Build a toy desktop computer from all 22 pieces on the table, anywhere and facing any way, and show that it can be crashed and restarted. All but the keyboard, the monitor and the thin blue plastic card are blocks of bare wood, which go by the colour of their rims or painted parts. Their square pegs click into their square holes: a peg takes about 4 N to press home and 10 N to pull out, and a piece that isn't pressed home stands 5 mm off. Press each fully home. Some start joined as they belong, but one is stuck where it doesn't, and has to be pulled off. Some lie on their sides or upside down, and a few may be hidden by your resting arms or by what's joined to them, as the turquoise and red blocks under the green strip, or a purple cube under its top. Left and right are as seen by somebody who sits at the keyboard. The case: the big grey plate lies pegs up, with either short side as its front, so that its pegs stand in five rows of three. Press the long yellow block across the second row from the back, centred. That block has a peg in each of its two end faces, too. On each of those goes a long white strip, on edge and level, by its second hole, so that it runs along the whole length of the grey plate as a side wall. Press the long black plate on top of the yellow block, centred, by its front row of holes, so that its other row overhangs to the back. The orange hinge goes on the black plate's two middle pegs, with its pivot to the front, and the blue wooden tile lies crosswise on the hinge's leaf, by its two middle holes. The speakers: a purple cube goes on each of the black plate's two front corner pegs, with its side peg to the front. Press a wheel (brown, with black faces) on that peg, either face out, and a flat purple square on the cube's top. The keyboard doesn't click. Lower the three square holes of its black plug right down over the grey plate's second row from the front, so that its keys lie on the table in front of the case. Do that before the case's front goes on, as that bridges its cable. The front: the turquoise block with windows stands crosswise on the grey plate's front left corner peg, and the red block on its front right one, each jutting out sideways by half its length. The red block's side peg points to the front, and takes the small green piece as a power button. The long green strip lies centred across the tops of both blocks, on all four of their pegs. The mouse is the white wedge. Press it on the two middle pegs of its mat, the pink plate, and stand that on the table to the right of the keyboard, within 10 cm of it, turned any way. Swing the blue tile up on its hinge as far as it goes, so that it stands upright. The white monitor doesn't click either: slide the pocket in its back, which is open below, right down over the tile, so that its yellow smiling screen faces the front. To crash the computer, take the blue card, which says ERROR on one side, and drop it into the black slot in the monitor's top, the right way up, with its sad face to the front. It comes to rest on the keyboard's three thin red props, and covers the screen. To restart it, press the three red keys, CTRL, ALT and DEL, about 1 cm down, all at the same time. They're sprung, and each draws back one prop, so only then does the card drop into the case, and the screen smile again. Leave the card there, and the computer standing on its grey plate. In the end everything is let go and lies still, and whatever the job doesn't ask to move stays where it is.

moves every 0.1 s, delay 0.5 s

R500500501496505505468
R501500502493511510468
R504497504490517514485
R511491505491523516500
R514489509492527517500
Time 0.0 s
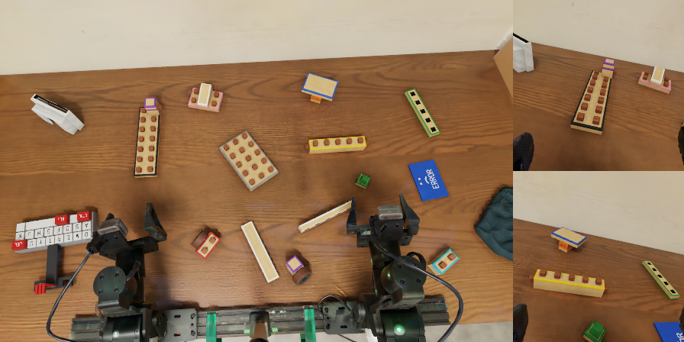C569 R563677302505514599597477499093 L427684299482513598596482520093

R514489512493527518500
R513490516493527519500
R510489518494526519500
R505490523495525519500
R502491526495524519500
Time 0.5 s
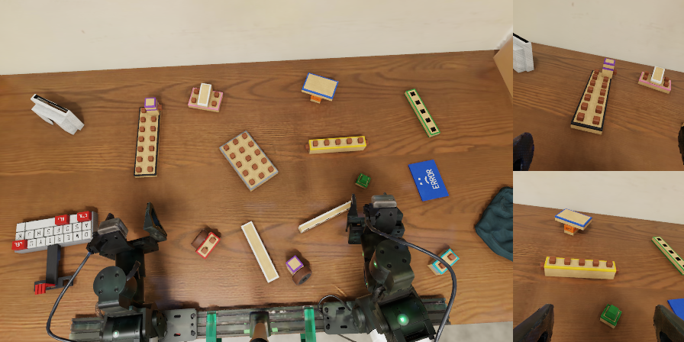C569 R560679304510531595599486494061 L427684299482513598596482520093

R501493530495523519500
R501494532496523519500
R501497534496523519500
R499500536496523519500
R497505537495522519500
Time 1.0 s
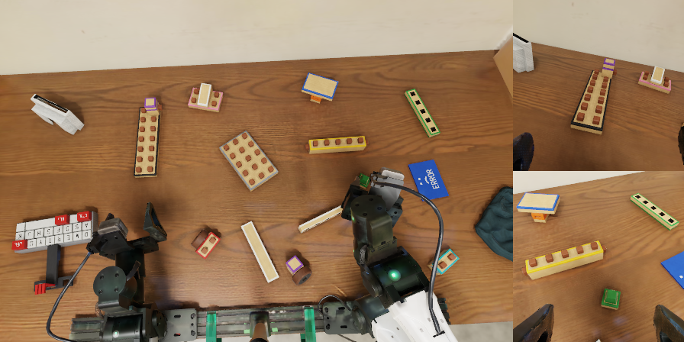C569 R561679312529552580594500466061 L427684299482513598596482520093

R497508538494522519500
R497511537494522519500
R496513538494521519500
R495517535494521519500
R495520534494521518500
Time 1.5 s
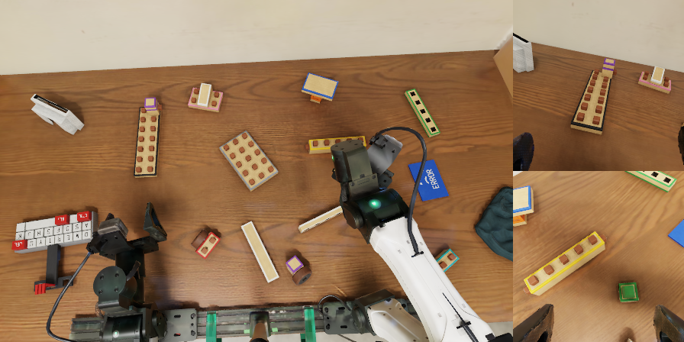C569 R560681325536570561581509442061 L427684299482513598596482520093

R495523531493521518500
R496524529492521518500
R496526526492521518500
R496527524492521517500
R496527519491521517500
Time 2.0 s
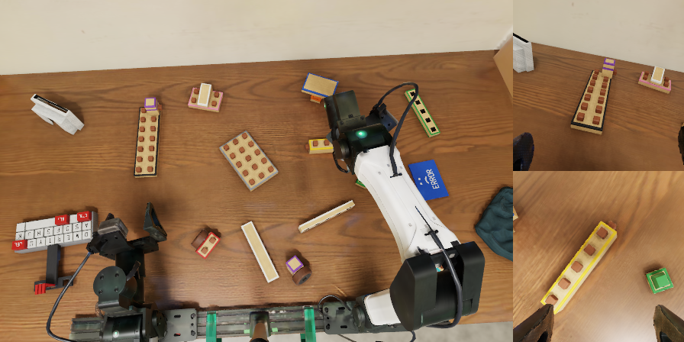C569 R558687340533586539560513421061 L427684299482513598596482520093

R496527516491521517500
R497518511495516512500
R497517508494516512500
R497515505493516513500
R498514506494513511500
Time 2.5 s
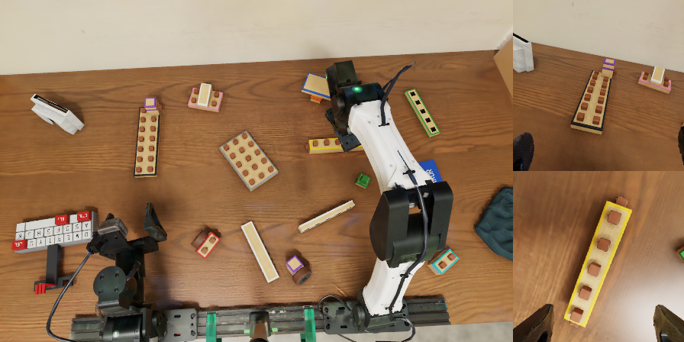C569 R556697350521596518536509407061 L427684299482513598596482520093

R499517503496510508500
R498515502497506505500
R499514501498505503500
R501515501497504502500
R502516501497504502500
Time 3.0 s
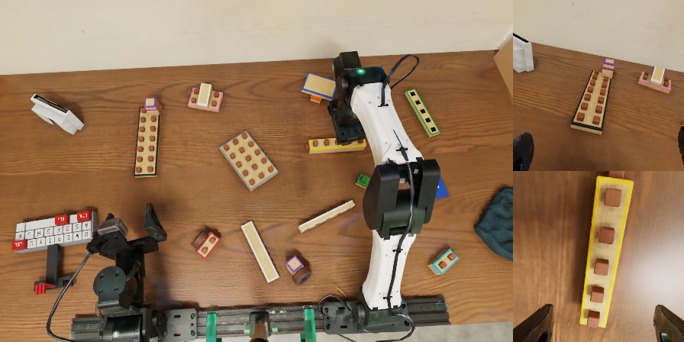C569 R556704354507600504516503401061 L427684299482513598596482520093

R503517500497504502500
R503517501498504502500
R503514500498504501500
R503513497497503500500
R503513496496502500500
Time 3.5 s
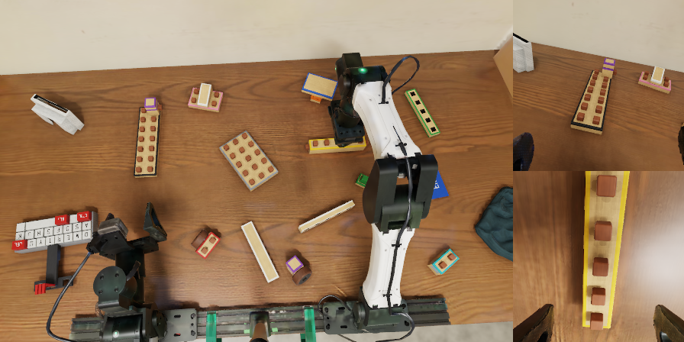C569 R554707354501600500510500400061 L427684299482513598596482520093

R503513496496502500500
R503512497497502500500
R503511497497502500500
R503510497497502499500
R503510497497502499500
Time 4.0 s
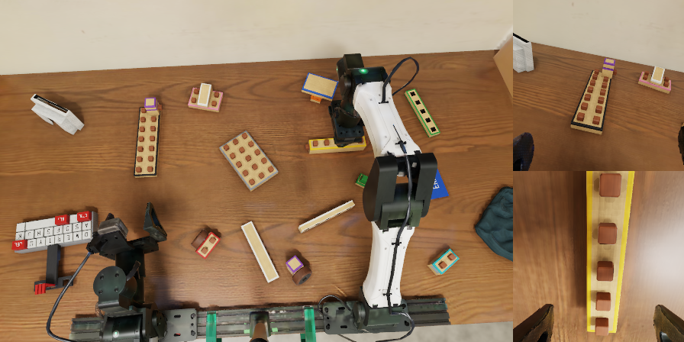C569 R554709355499600501507501400061 L427684299482513598596482520093

R504510497497502499500
R504510497497502499500
R503511497497501499500
R503510497497501499500
R504510497497501499500
R503510497497501499500
R503510497497501499500
R503510497497501499500
R503510497497501499500
R503510497497501499500
R503509498
R503506498
R503502499
R503501499
R503501499
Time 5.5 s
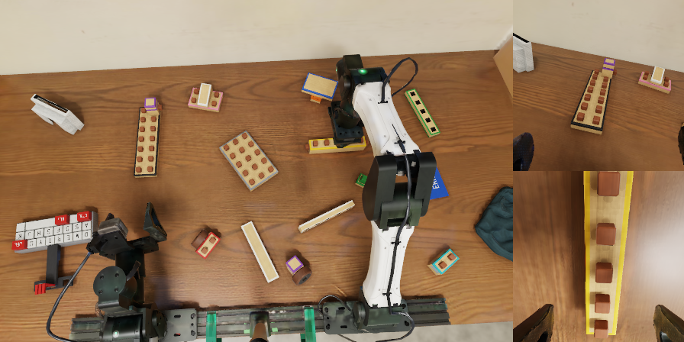C569 R554710355499600499507499400061 L427684299482513598596482520093

R503501499
R503501499
R503501499
R504508499
R505516499
R504514498
R503515498499501499500
R503514499
R504515499
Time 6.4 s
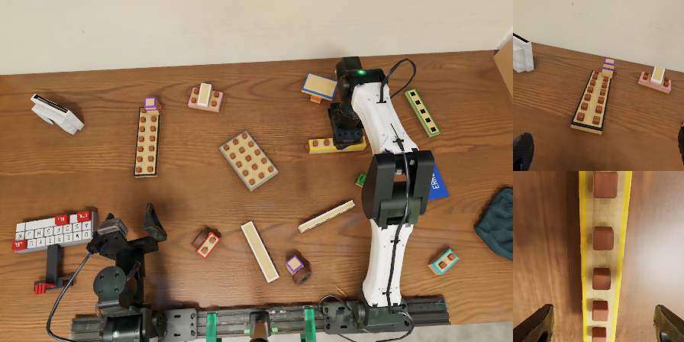C569 R555712354499600498507498400061 L427684299482513598596482520093

R504511498
R503510498
R503509499
R503510499
R503511499499501499500
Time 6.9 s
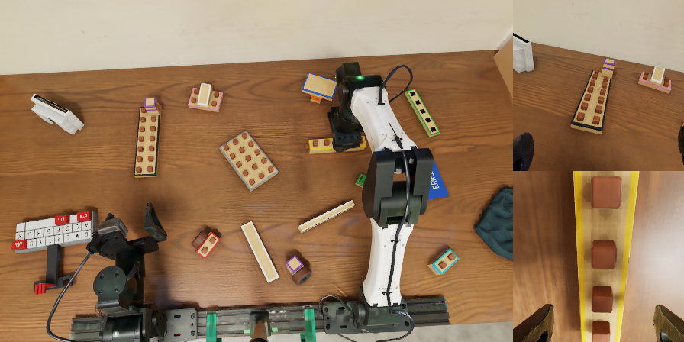C569 R555717354499600498506498400061 L427684299482513598596482520093

R504512498
R503509498
R503506498
R502503500
R502503500
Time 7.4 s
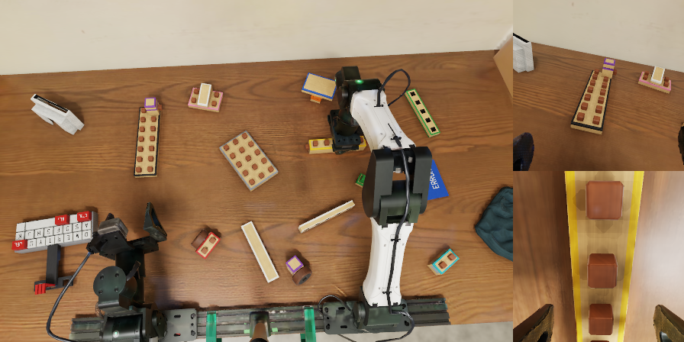C569 R556721354499600498505498400061 L427684299482513598596482520093

R502503500
R502502500500501499460
R502502500500501499460
R502502500500501499460
R502502498499500499469
R502502498499500499469
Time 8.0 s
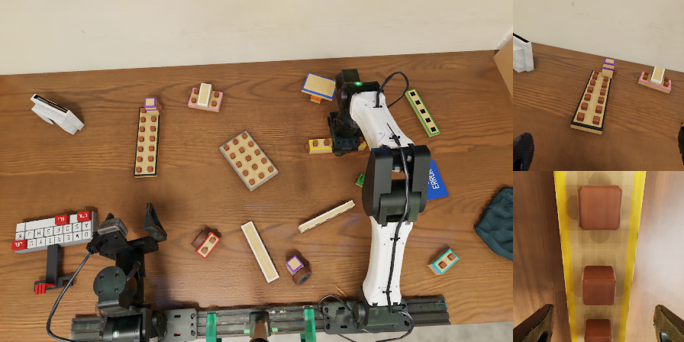C569 R556723354499600497505497400061 L427684299482513598596482520093

R502502499500500499469
R502502499
R502502498
R502502498
R502502498
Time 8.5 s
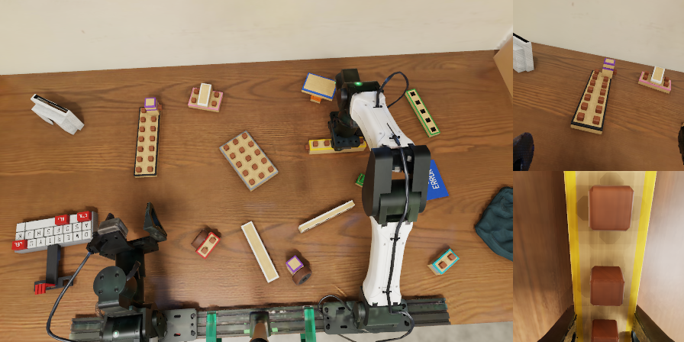C569 R556723354499600498505498400031 L427684299482513598596482520093

R502502498
R502502498
R502502498
R502502498
R501478503503500499490
R501454507506500500490
R489442506507493500490
R477433510511486500490
R466439506511485501490
R455448503510484501490
R451457500509486501490
R465465501508490501490
R466466500508492502490
R463465498508492502490
R457464496508492502490
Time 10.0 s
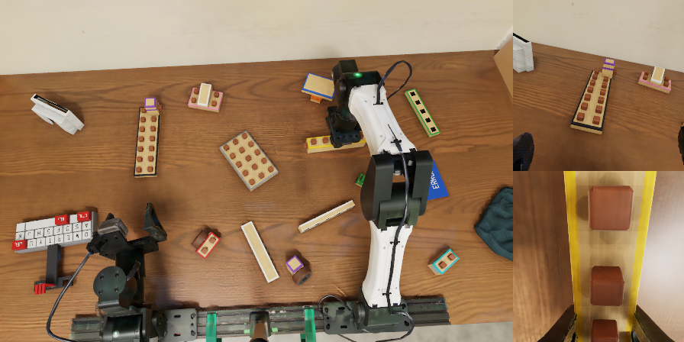C569 R551712352500600496513496401031 L427684299482513598596482520093

R463466498508493502490
R463467499508494502490
R462467499508494503490
R456467498508494503490
R464470498507495503490
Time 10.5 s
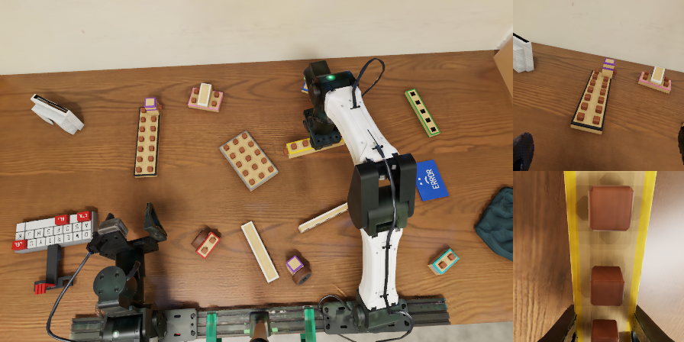C569 R537709349500600497525497403031 L427684299482513598596482520093

R463473497507495503490
R461477496506494503490
R455478495505493502490
R463481496505494502490
R464494495503492501490
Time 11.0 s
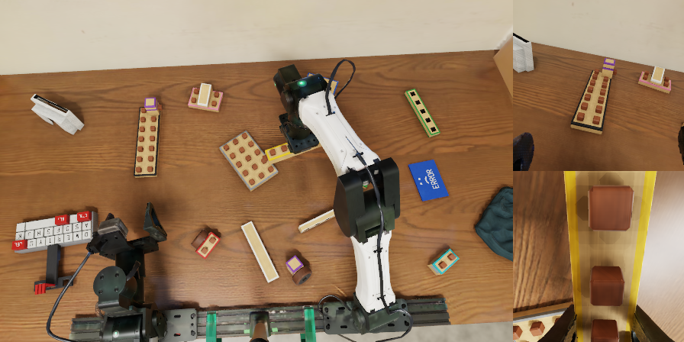C569 R522705345500600498535498406031 L427684299482513598596482520093

R466504494501491500490
R466508495500489500490
R469504495500490500490
R479505497501492501490
R488506500502494501490
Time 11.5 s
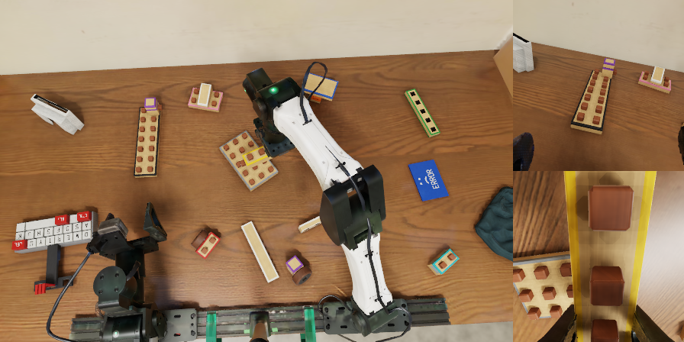C569 R508701341498600501543502410031 L427684299482513598596482520093

R493508500501494501490
R495509497500494500490
R494508497500494500490
R494508497500495500490
R494508497500495500490
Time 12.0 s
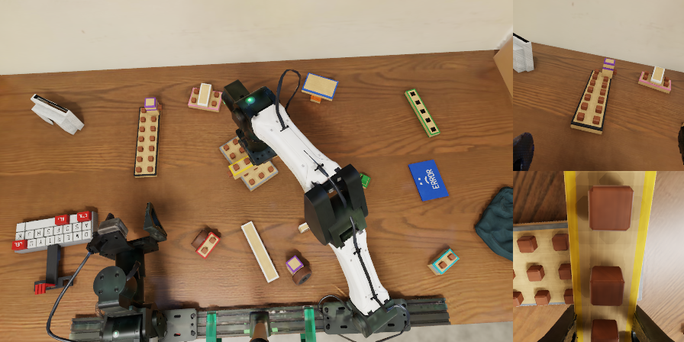C569 R499707338500600499550499413031 L427684299482513598596482520093

R494508497500495500490
R493508497500495500490
R493505497500495500490
R493502497500496500490
R493500498500496500490
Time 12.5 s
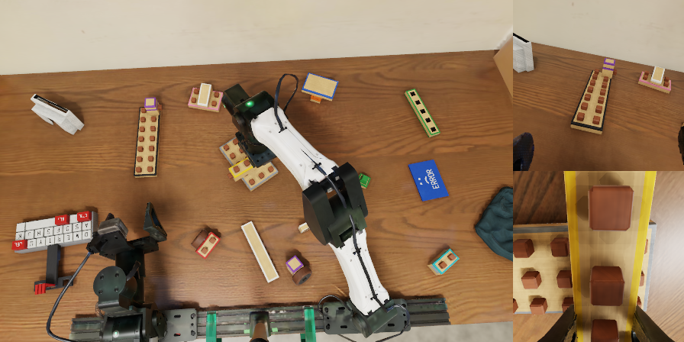C569 R499711338500600499552499415031 L427684299482513598596482520093

R493499498501496500490
R493498498501496501490
R493497499501496501490
R494496498501497501490
R493496499501497501490
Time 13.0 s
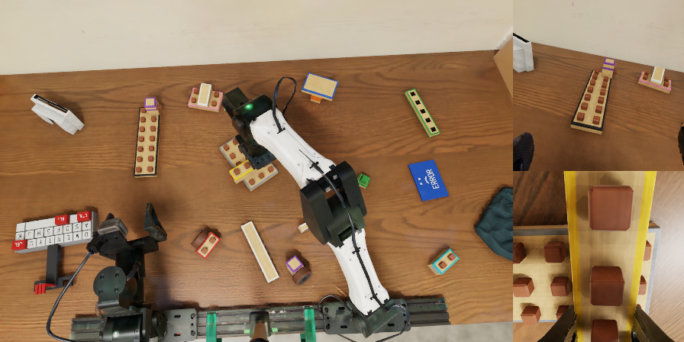C569 R499714338501600498553498415031 L427684299482513598596482520093

R494496499501497501490
R493496499501497501490
R493496499501497501490
R493496499501497501490
R494496499501497501490
R493496499501497501490
R494496499501497501490
R494496499501497501490
R495496500501497501490
R495496500
R495496500
R495496500
R495496500
R495496500
R496496500
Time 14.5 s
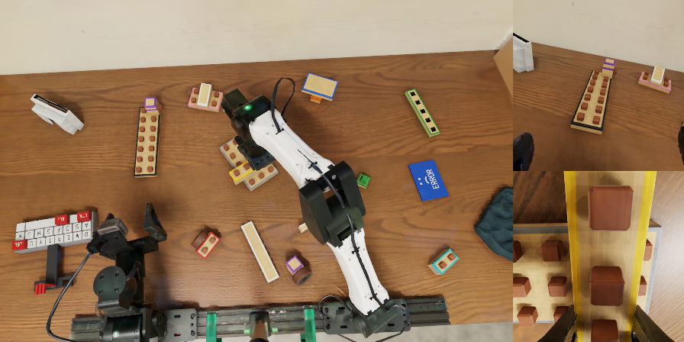C569 R498714338501600497554497416031 L427684299482513598596482520093

R497496501
R498496502
R498496502
R498496502
R498498503
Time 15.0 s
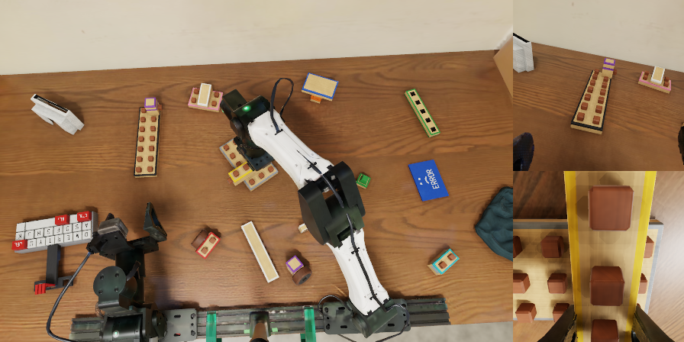C569 R498714337501600497556497417031 L427684299482513598596482520093

R497501504
R497500503
R498500503
R498503503
R498506502
R499506501499500500490
R501509498
R501511497497500499490
R501508498
R501508497
R502510497497500499490
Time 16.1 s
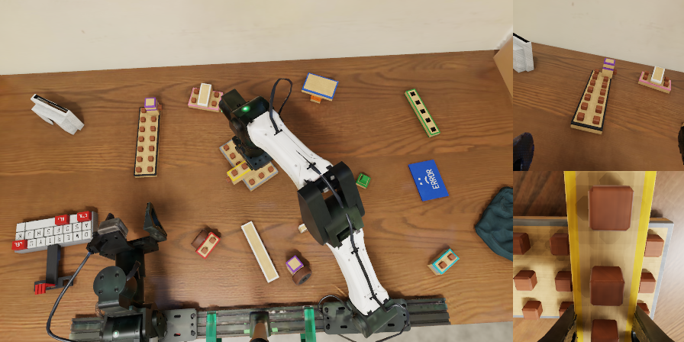C569 R497714338500600499556499417031 L427684299482513598596482520093

R502510497497501499490
R502512497497501499490
R502512497497501499490
R500500500500500500490
hold
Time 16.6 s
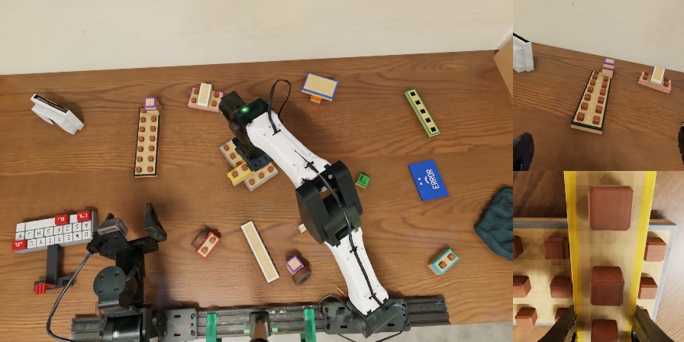C569 R497717338501600498557498418031 L427684299482513598596482520093

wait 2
R501507498
R502513497
R503518495498500499490
R504522494497500498490
R504526493495500498490
R505531492494500497490
R506535491494500496490
R506539490493500496490
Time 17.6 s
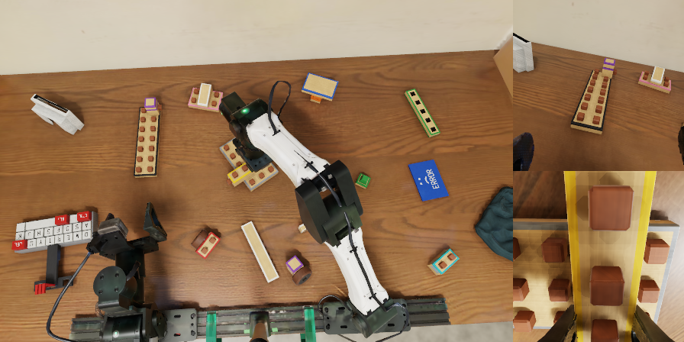C569 R497717338500600498557498418031 L427685299482513598596482520093

R507539490493500496490
R507541489492500496490
R508543488492500495490
R508545488491500495490
R508545487491500495490
R508543487492500493490
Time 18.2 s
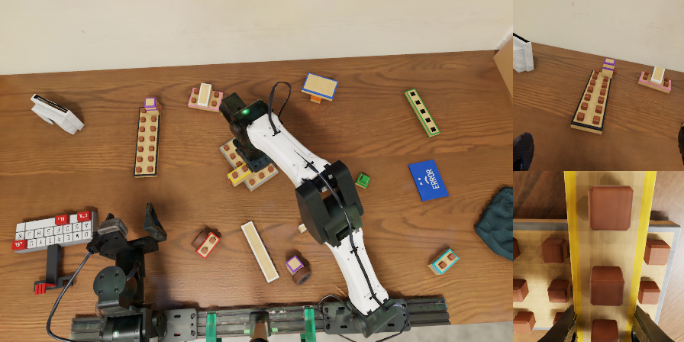C569 R497718338500600498557498418031 L427685299482513598596482520093

R508543486494500490490
R508543487493500491490
R508543487493500492490
R509543487491500496490
R509543488488500499490
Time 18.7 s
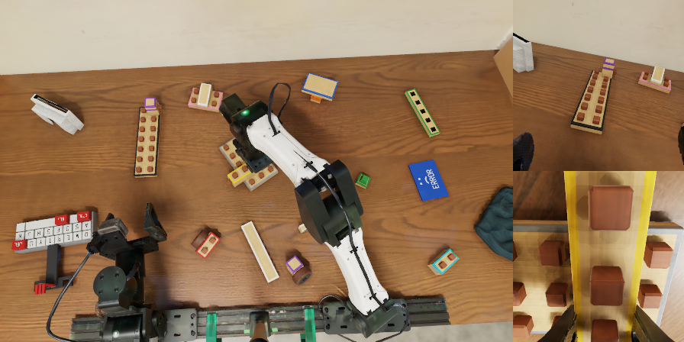C569 R497719338500600498557499418031 L427685299482513598596482520093

R508543487490500497490
R507543486491500495490
R507543486491500494490
R508543487491500495490
R508543487491500495490
R508543487491500495490
R508543487491500495490
R508543487491500495490
R508543487491500495490
R508543487491500495490
R506527490493500497490
R504511494496500498490
R502496498499500500490
R499480501501500501490
R496465506505500503490
R493451512508500505490
R493453511508493505490
R495459508507486504490
R496467505506479503490
R496470504506475503490
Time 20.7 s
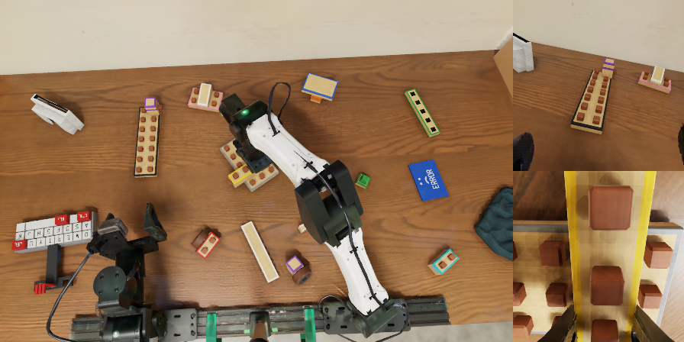C569 R497718337501600497557497418031 L427685299482513598596482520093

R496472504506473503490
R496473504506472502490
R495473504506471503490
R494473504506471503490
R494475503505471502490
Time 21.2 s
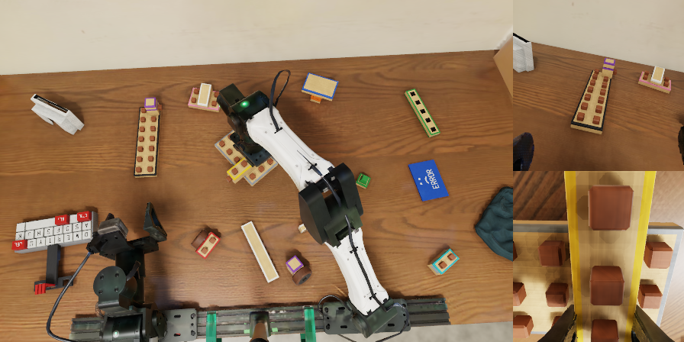C569 R496710339500600500567500426031 L427685299482513598596482520093

R493476504505471502490
R492479504505471503490
R493483503505471502490
R493486502505471502490
R493485502506471502490
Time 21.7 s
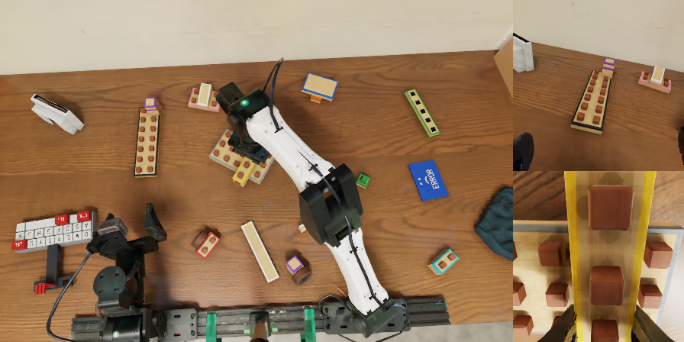C569 R496708339500600501588500453031 L427685299482513598596482520093

R492485502506471502490
R493486501505471502490
R494485500505472502490
R494485501505472502490
R493485500505472502490
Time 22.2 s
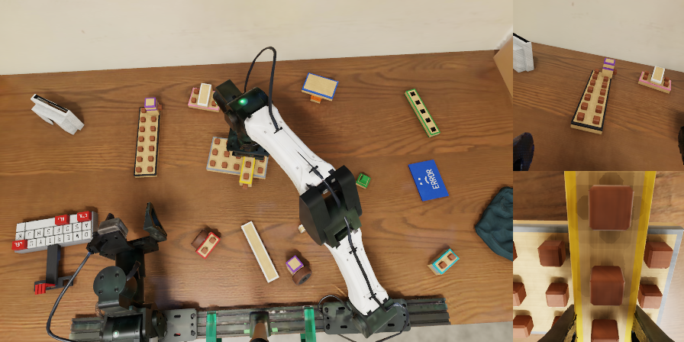C569 R494706339499600503599501487031 L427685299482513598596482520093

R493484499505471501490
R492484499505471501490
R492484499505471501490
R493484499505471501490
R493484500505471501490
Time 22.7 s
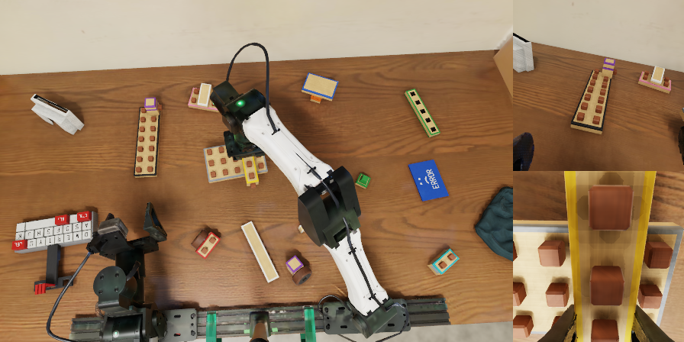C569 R492706339498600505598501521031 L427685299482513598596482520093

R494489499503471500490
R494493497502471500490
R495498496501472499490
R496503494500472498490
R496504493500471498490
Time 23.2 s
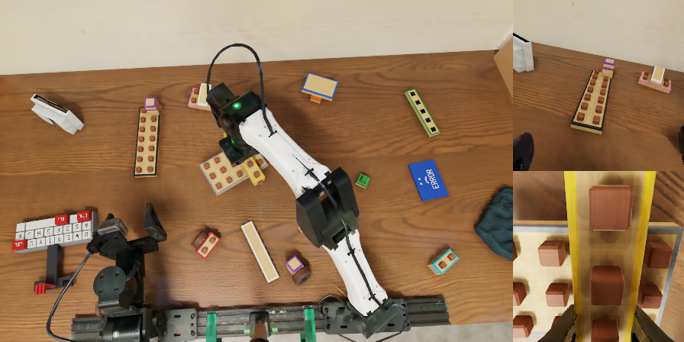C569 R490706338497600506584499554031 L427685299482513598596482520093

R497504492500471498490
R498504491500471498490
R498502492500472499490
R499502490500472499490
R499501489500472499490
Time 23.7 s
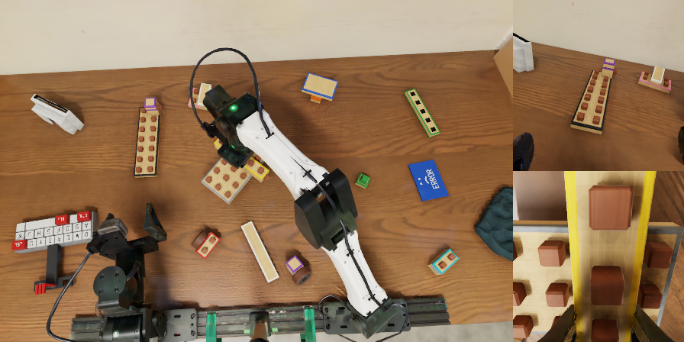C569 R489706337497600507560497580031 L427685299482513598596482520093

R499501487500471499490
R499499486500471499490
R499499490500479500490
R499497495501486501490
R498495499502492503490
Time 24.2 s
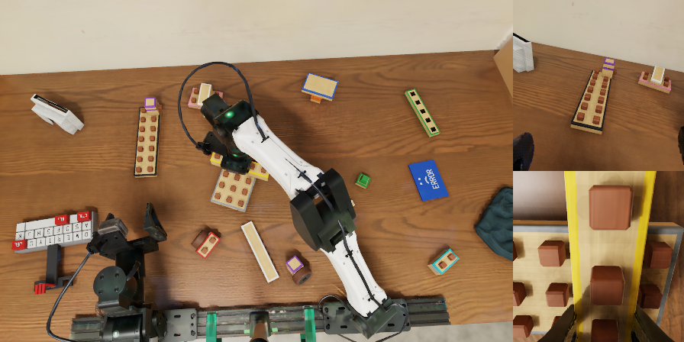C569 R489711333499600503529497596031 L427685299482513598596482520093

R500496499502495502490
R500496498501497502490
R500497498
R500499498500498502490
R500502497
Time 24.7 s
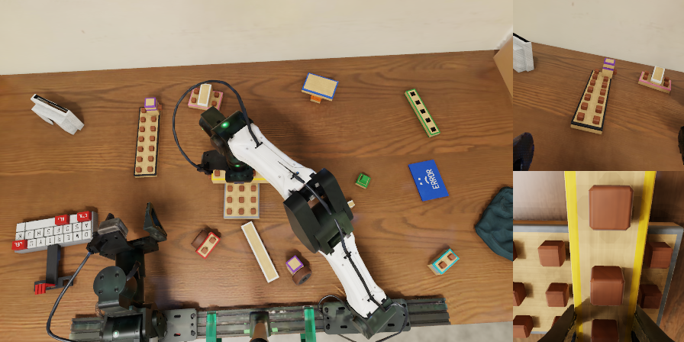C569 R489718329502600500501500600031 L427685299482513598596482520093

R501502497
R501502497
R502502496
R502502497
R502502497
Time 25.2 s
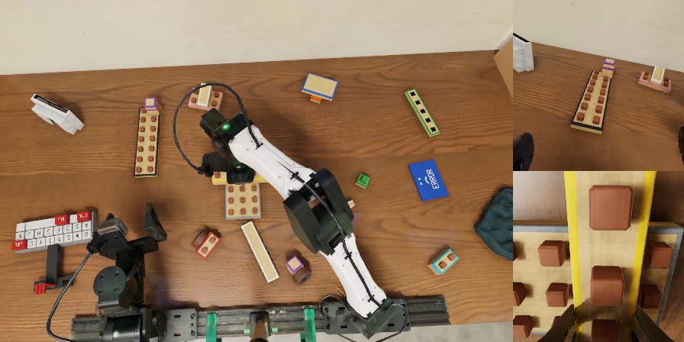C569 R489719329502600501497499600031 L427685299482513598596482520093

R502501496
R502502496
R502502497
R502502496
R502502496499500500522
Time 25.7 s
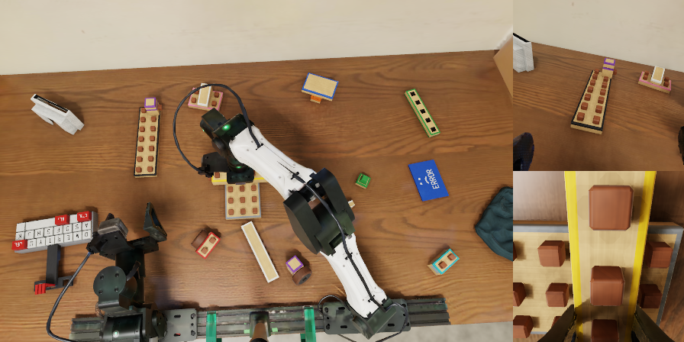C569 R489719329501600501496499600031 L427685299482513598596482520093

R502502496499500500522
R502501496499500500519
R501500497
R501499497
R500499497
R498485501502500502500 L500500500495496495468
R496470504504500504500 L501500501490493490468
R495470505504501504500 L499496501492493491485
R495465505504501504500 L497487502494489489500
R497463503504501504500 L500487503492488487500
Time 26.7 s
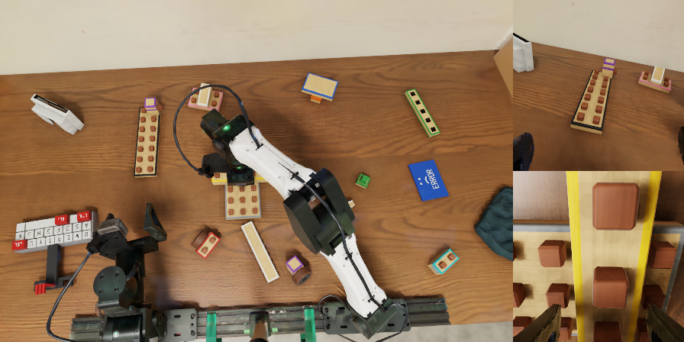C569 R489719329501600501496499600052 L427685299482513598596482520093

R498457502504499504500 L504487506489486485500
R499452501504497504500 L504486508490484484500
R504451497505495504500 L507485511491483483500
R509453492505493505500 L509485513491482482500
R515461486504492504500 L514486516491482482500
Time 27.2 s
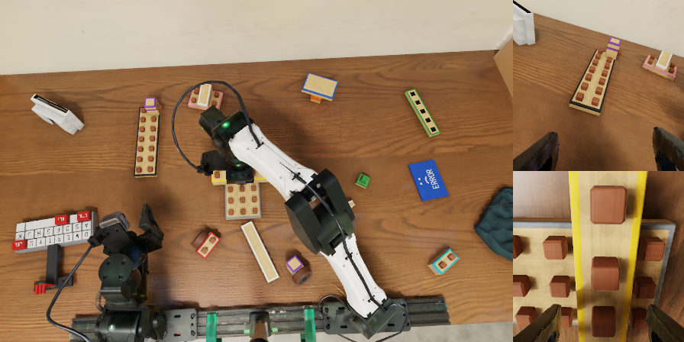C569 R489716329501600501496499600052 L429687300480530593593475528061

R521471481502493502500 L517486518492482482500
R524480480501494501492 L522488520492483481500
R524484481501495502492 L524489522493483481500
R524485481502495502500 L528492523492483481500
R526486481502496502500 L531493524492484481500
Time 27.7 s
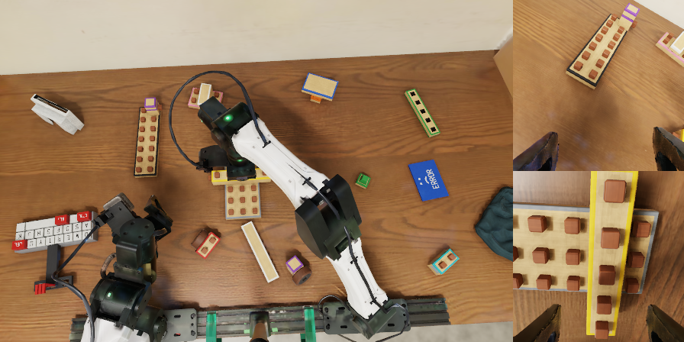C569 R491704328499600504491496599052 L434687303475555580582468548061

R527487480502496502500 L534496525491485480500
R528489479501496502500 L536499524490486479500
R530494478500496501500 L537502523489486479500
R530500477499496501500 L538504523489487479500
R530504475499496500500 L538507521488487480500
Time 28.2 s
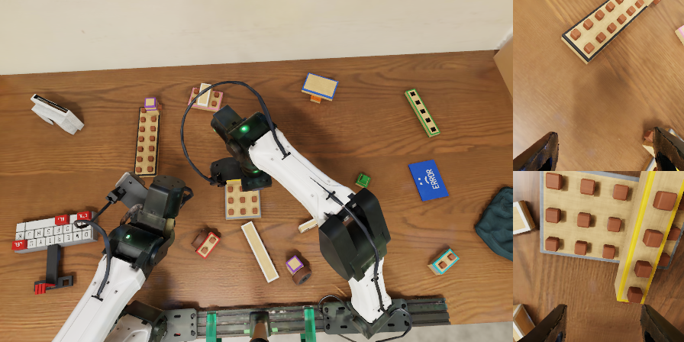C569 R499699319500600503481497598045 L443687310473574561563466569061

R530506474498496500500 L537509520488487480500
R529503475499496500500 L534511518487487480500
R528501477500496501500 L532512517486487480500
R527501478501495502500 L529513514486488480500
R527503478502495502500 L525514514486487480500
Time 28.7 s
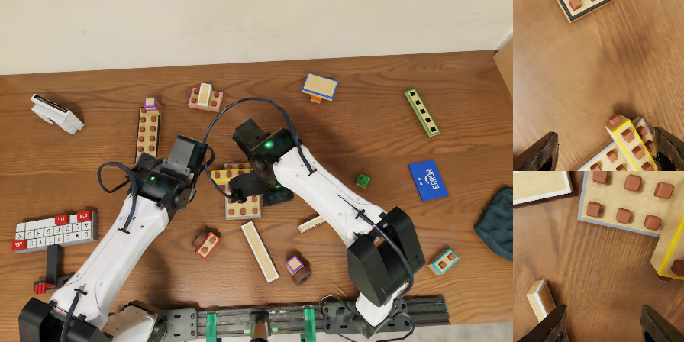C569 R510699310501600502475498597045 L454690319481589542541468585061

R526508479501494502500 L520514511485487480500
R525512480501493502500 L518514509485487480500
R517508487500495501500 L513509506489490485500
R511511491500495501500 L512507504490491486500
R507514495501495502500 L511505503490492487500
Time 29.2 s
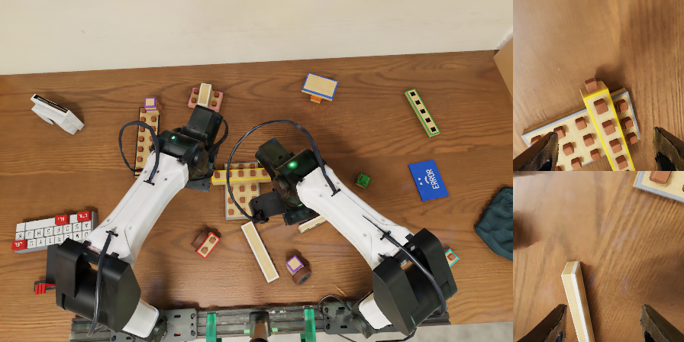C569 R521703300502600500469501595045 L466695326497597524521477595061

R508516493500496501500 L509506504490492487500
R507512494 L507509503492494490500
R505508497 L507510503494495492500
R504507497 L506509503496497494500
R505507497 L505510502497497495500
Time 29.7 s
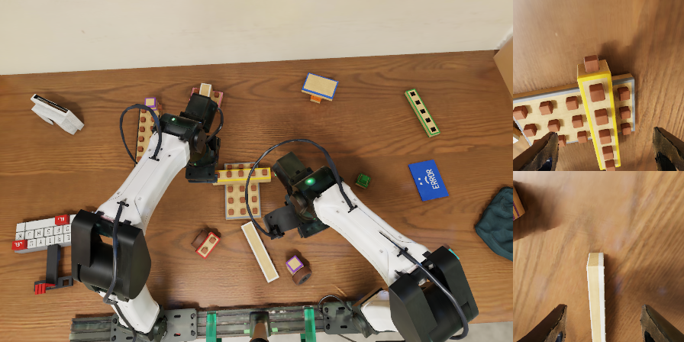C569 R528708295501600501462500592045 L471701329513599509505490599061

R505507497 L503510503497497496500
R505507497 L502513501496497497500
R504508497 L501516499495497497500
R505507496 L500513499496498498500
R505506496 L499510497496498499500
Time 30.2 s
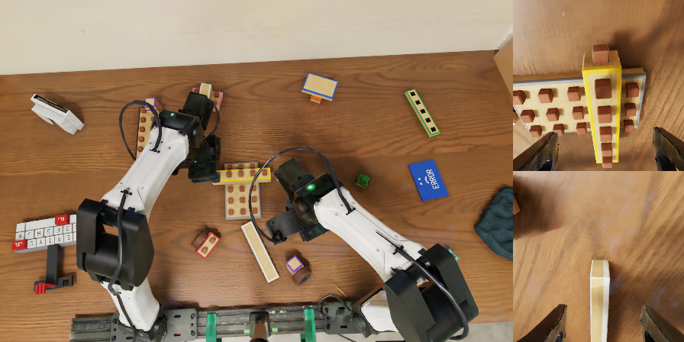C569 R529712294501600501458499591045 L473704329522597503498498600061

R505505496 L498509497497499499500
R505504497 L498509497497499499500
R505504497 L498509497497499499500
R505504497 L498508498497499499500
R505504497 L498508498497499499500
